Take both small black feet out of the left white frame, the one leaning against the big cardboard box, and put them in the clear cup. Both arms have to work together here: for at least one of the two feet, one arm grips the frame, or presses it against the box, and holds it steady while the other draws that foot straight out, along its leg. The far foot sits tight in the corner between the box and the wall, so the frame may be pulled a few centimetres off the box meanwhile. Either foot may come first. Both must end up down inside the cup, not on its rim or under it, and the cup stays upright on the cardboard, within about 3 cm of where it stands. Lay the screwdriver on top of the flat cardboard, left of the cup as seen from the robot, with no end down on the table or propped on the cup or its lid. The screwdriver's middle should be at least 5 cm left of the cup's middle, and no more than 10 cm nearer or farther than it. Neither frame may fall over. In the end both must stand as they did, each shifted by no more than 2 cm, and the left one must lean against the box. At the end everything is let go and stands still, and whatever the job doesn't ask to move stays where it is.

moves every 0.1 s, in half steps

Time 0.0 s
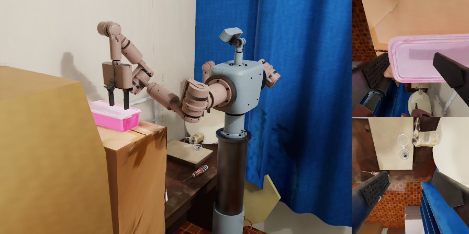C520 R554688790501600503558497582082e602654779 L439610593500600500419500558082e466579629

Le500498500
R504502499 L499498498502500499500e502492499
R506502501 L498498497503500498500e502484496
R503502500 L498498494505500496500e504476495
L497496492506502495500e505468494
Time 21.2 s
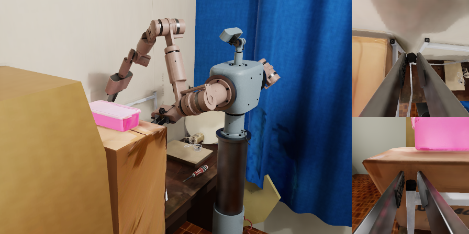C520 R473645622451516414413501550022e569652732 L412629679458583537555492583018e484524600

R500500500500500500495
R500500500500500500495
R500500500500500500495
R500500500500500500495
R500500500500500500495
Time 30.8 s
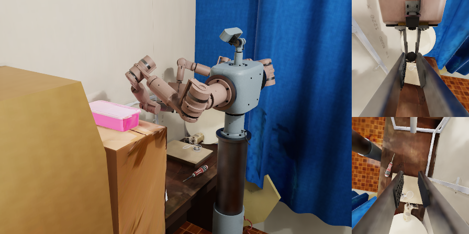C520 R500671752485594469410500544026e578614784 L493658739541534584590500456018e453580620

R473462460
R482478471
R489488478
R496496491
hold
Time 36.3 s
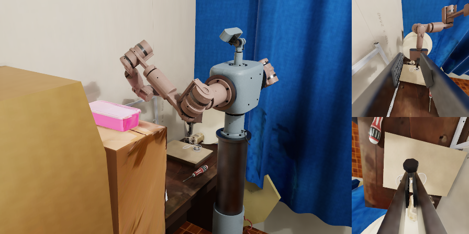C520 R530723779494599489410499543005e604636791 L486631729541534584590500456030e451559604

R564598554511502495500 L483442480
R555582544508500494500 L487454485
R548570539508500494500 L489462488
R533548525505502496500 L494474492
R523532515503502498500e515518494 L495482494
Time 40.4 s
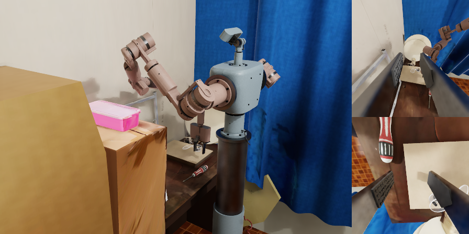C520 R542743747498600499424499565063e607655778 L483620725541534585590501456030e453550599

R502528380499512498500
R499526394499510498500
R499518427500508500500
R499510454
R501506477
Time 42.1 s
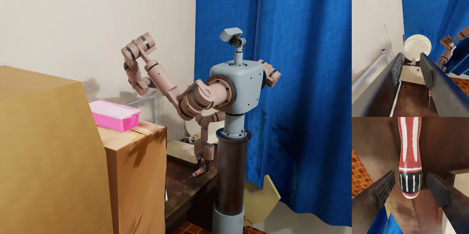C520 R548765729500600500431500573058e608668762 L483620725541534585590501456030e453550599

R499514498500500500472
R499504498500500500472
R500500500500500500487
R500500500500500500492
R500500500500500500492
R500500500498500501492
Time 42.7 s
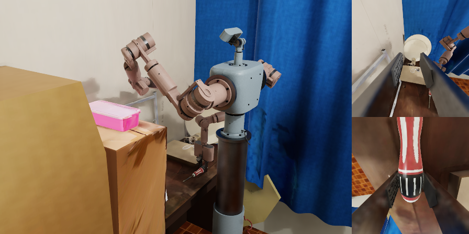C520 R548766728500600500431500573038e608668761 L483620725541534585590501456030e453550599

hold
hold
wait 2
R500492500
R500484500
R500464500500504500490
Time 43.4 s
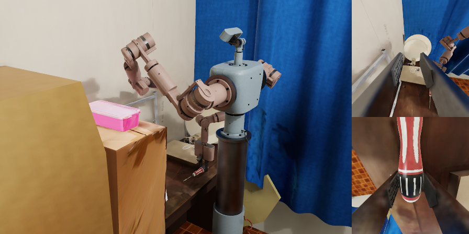C520 R549765728500600499432501573038e609668762 L483620725541534585590501456030e453550599

R500446500501510502490
R498430504501516502490
R496424508500522500490
R489432523500534500490
R486446535500540500490
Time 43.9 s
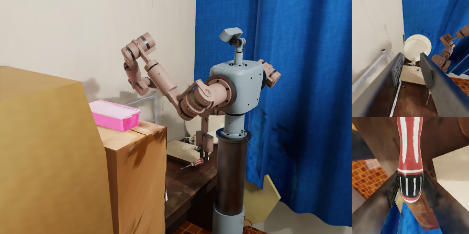C520 R548748730500600499450501587038e608665766 L483620725541534585590501456030e453550599

R482470550500548500490
R478488561501552502490
R477496566501556502490
R476500569500558500490
R476502572500556500490
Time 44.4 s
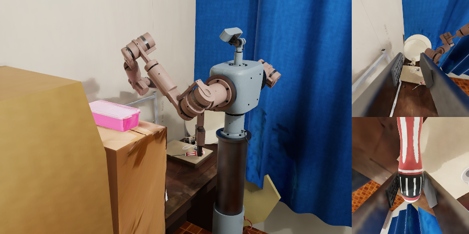C520 R541745746499600499498501600038e608664768 L483620725541534585590501456030e453550599

R475502570500556500490
R480502561500550500490e495504494
R482500550500540500490e494504492
R487500537500528500490
R491500521500518500490
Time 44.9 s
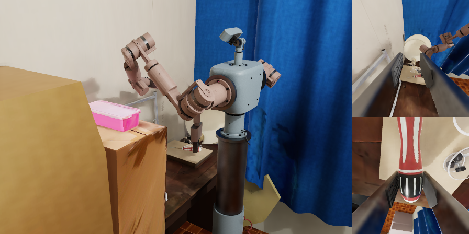C520 R537745760499600500535500594038e607664768 L483620725541534585590501456030e453550599

R495500511501510502490
R498500504
hold
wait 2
R500510500
R498520501
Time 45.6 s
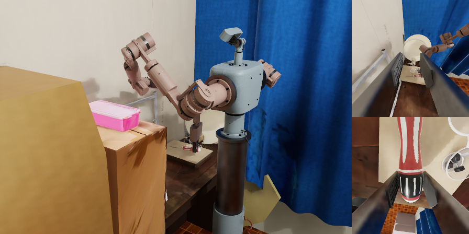C520 R536746761499600500538500593038e607664767 L483620725541534585590501456030e453550599

R500534500
R500544500
R502536499
R502524499
R500514500
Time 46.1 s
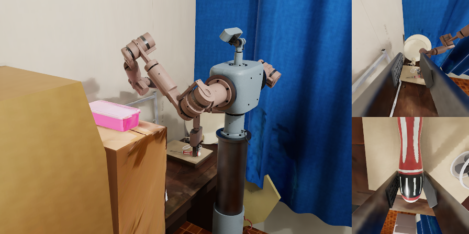C520 R536754762499600500538500592038e607666765 L483620725541534585590501456030e453550599

R500508500
R500504500500500500514
R499502498500500500514
R499500498500500500506
hold
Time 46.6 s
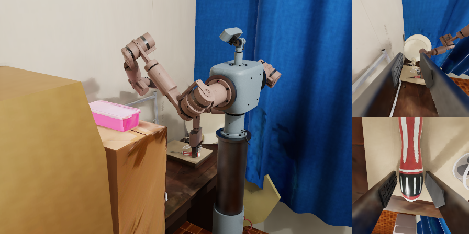C520 R536755761499600500538500592051e607666765 L483620725541534585590501456030e453550599

hold
hold
hold
hold
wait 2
R501488502
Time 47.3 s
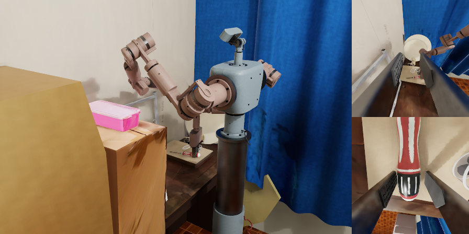C520 R536755761499600500538500593051e607666765 L483620725541534585590501456030e453550599

R501474502
R500448500
R501430502
R498410504
R498396504
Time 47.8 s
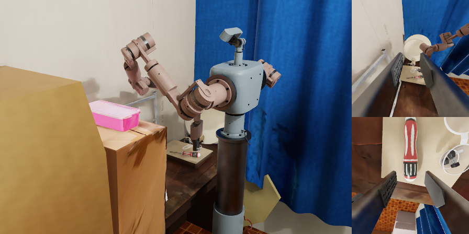C520 R537739760500600500538500593051e607663769 L483620725541534585590501456030e453550599

R497388502
R500390503
R497412502
R495436504
R497468502
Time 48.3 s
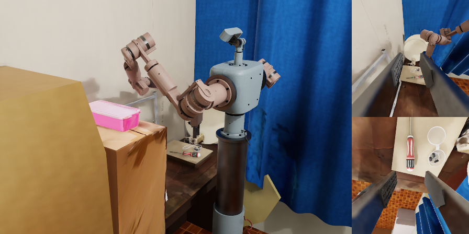C520 R537717761499600500538500593051e602656775 L483620725541534585590501456030e453550599

R498490501
hold
hold
hold
hold
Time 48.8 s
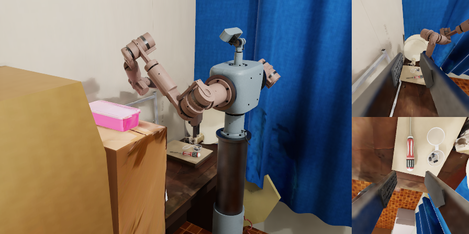C520 R537716761499600500537500593051e602656775 L483620725541534585590501456030e453550599

hold
hold
hold
hold
hold
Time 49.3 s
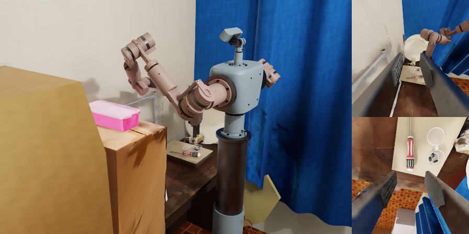C520 R537716761499600500537500593051e602656775 L483620725541534585590501456030e453550599

hold
hold
hold
hold
hold
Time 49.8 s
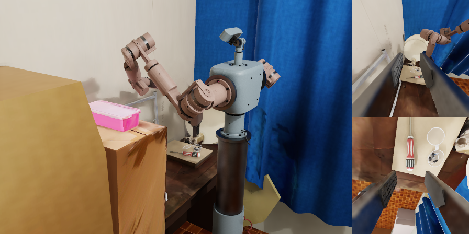C520 R537716761499600500537500593051e602656775 L483620725541534585590501456030e453550599

done
